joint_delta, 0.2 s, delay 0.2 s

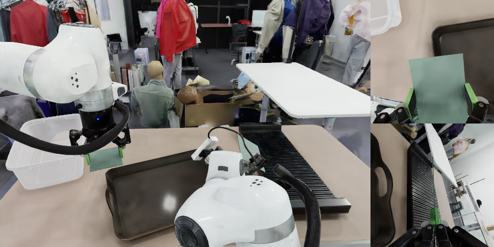R joints -25 -62 90 -151 -24 140 56, 382 -168 136, 82 -54 -22, -11 -52 85, 2. L joints -8 -20 -16 -142 -2 127 -40, 409 233 143, 8 3 -100, 33 -94 0, 80. Camera -135 33 533, 89 -3 -46, -4 -100 0

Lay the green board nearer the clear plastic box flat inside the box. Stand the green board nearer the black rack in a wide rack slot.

R425473538555550436568498 L527519527510528524534460
